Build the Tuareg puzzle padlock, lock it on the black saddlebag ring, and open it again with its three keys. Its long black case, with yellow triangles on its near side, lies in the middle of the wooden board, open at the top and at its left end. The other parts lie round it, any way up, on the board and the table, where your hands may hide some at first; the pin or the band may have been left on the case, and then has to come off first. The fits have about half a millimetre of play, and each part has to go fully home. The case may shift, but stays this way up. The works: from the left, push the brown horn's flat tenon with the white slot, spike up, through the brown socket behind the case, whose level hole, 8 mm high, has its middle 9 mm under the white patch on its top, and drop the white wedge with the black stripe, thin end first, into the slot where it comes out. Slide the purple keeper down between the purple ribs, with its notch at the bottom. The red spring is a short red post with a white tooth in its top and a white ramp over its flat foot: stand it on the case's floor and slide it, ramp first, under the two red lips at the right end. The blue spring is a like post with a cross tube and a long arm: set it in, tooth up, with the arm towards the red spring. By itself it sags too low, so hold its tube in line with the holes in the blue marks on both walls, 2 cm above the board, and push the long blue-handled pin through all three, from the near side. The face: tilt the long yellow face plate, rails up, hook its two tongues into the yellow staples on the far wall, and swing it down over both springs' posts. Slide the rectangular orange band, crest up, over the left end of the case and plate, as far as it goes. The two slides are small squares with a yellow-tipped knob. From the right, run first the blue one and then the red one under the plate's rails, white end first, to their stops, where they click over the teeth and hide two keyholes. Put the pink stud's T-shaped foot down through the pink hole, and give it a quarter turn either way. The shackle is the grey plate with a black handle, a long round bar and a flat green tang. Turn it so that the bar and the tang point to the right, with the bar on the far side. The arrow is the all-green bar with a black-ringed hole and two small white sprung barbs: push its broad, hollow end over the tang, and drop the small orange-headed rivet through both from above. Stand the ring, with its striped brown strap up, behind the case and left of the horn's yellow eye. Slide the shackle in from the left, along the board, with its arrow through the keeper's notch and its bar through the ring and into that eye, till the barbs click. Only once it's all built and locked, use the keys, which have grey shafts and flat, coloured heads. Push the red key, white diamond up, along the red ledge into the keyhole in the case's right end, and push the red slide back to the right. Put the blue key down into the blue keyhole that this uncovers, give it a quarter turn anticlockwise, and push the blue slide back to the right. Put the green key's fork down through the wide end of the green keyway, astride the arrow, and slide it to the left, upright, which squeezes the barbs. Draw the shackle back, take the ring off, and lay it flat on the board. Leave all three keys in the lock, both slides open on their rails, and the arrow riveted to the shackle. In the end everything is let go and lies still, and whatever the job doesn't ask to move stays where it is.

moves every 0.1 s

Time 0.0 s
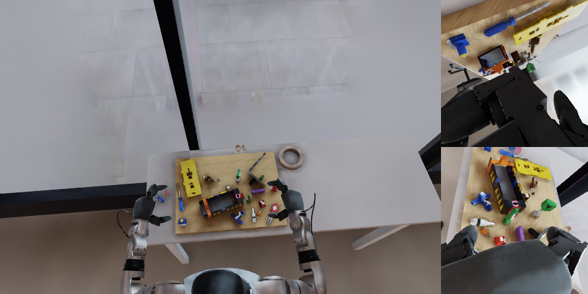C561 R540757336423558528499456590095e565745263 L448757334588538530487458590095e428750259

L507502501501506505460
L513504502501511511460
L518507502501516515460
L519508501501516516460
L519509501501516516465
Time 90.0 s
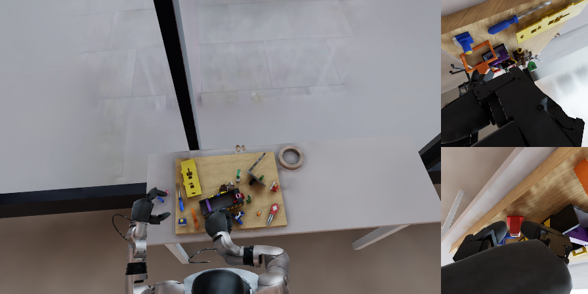C561 R497782322536587535428501569020e539753284 L447756332588538530488458590055e431753257

R500499500500500500506
R500499500500500500505
R500499500500500500505
R500499500500500500505
R500500500500500500505
R500500501500500500505
R499492500500500500505
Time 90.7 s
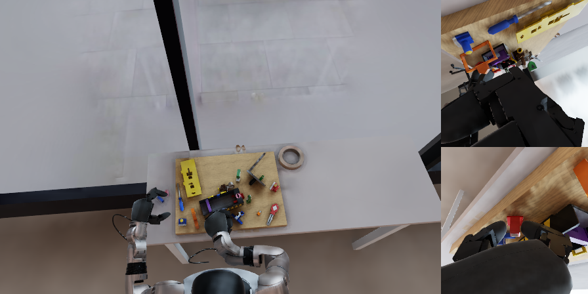C561 R497782321536587535428501569021e539752284 L447756332588538530488458590055e431753257

R498484498
R496478497
R495477497
R497485498e498491512
R499492500e499493509
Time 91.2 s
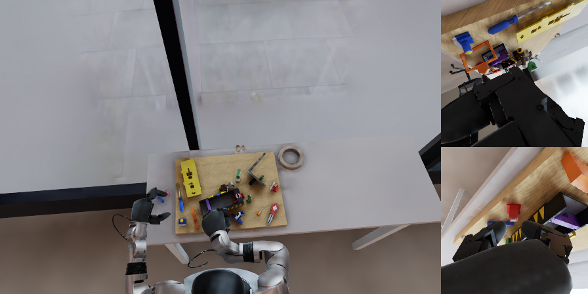C561 R496774321535586536428501569021e539750287 L447756332588538530488458590055e431753257

hold
R500502498
hold
hold
hold
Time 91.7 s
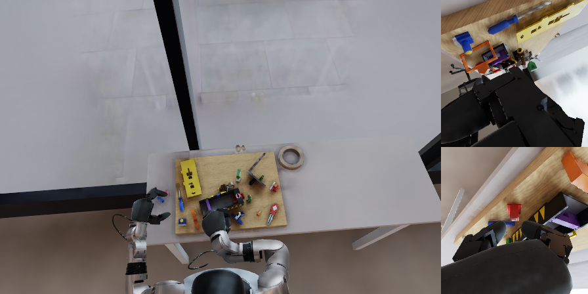C561 R496774320535587535428501569021e539749288 L447756332588538530488458590055e431753257

hold
hold
R508496503499502508537
R517493505498504516537
R522490506498505522529
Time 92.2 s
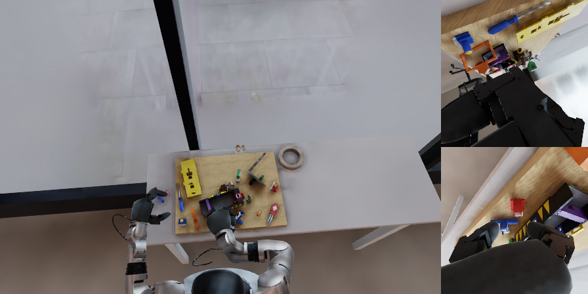C561 R500773321528590533430495571043e544748287 L447756332588538530488458590055e431753257

R521488506498505524519
R520488507498505525513
R520488507497505526509
R520488507497506525507
R521487508498506525506
